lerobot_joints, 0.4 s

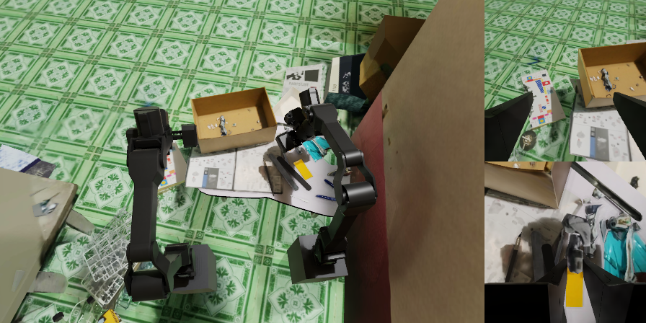R joints 4 102 82 -54 -6 -19, 387 -185 120, 26 13 -96, 40 -92 -2, 13. L joints 0 69 73 -43 -1 1, 353 235 292, 77 2 -64, 0 -100 -2, 86. Camera -119 43 971, 46 -3 -89, -8 -100 -1
{"right_j1.pos": 3.8, "right_j2.pos": 102.2, "right_j3.pos": 81.9, "right_j4.pos": -54.2, "right_j5.pos": -6.2, "right_j6.pos": -18.7, "right_grip.pos": 15, "left_j1.pos": 0.2, "left_j2.pos": 69.2, "left_j3.pos": 73.2, "left_j4.pos": -43.3, "left_j5.pos": -0.9, "left_j6.pos": 1.1, "left_grip.pos": 100}

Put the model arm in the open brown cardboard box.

{"right_j1.pos": 13.9, "right_j2.pos": 112.6, "right_j3.pos": 104.7, "right_j4.pos": -59.9, "right_j5.pos": -7.0, "right_j6.pos": -1.8, "right_grip.pos": 0, "left_j1.pos": 0.2, "left_j2.pos": 69.2, "left_j3.pos": 73.2, "left_j4.pos": -43.3, "left_j5.pos": -0.9, "left_j6.pos": 1.1, "left_grip.pos": 100}
